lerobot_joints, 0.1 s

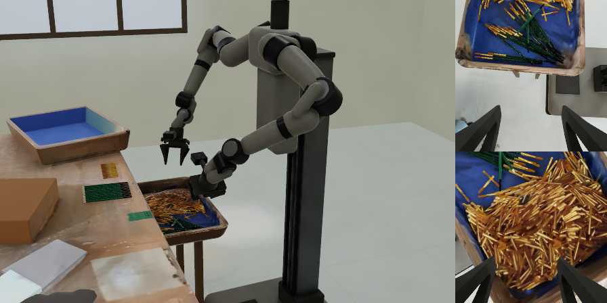R joints 26 102 -12 -125 36 5 -19, 321 -295 -48, 26 42 -87, 85 -53 -1, 58. L joints -11 75 -44 -120 9 7 -43, 359 151 1, 2 -61 -79, -100 -4 1, 59. Torso joints 680. Base. Camera 860 1615 716, -35 -87 -34, -93 37 0
{"right_j1.pos": 26.5, "right_j2.pos": 101.6, "right_j3.pos": -11.8, "right_j4.pos": -124.9, "right_j5.pos": 35.6, "right_j6.pos": 5.3, "right_j7.pos": -19.2, "right_grip.pos": 64, "left_j1.pos": -10.6, "left_j2.pos": 74.6, "left_j3.pos": -43.9, "left_j4.pos": -119.8, "left_j5.pos": 8.5, "left_j6.pos": 7.1, "left_j7.pos": -42.5, "left_grip.pos": 66, "t1.pos": 679.7, "forward.pos": 0.0, "left.pos": 0.0, "turn_left.pos": 0.0}

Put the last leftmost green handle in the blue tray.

{"right_j1.pos": 26.5, "right_j2.pos": 102.5, "right_j3.pos": -12.4, "right_j4.pos": -124.1, "right_j5.pos": 36.1, "right_j6.pos": 3.6, "right_j7.pos": -19.2, "right_grip.pos": 66, "left_j1.pos": -10.6, "left_j2.pos": 74.6, "left_j3.pos": -43.9, "left_j4.pos": -119.8, "left_j5.pos": 8.5, "left_j6.pos": 7.1, "left_j7.pos": -42.5, "left_grip.pos": 67, "t1.pos": 679.7, "forward.pos": 0.0, "left.pos": 0.0, "turn_left.pos": 0.0}
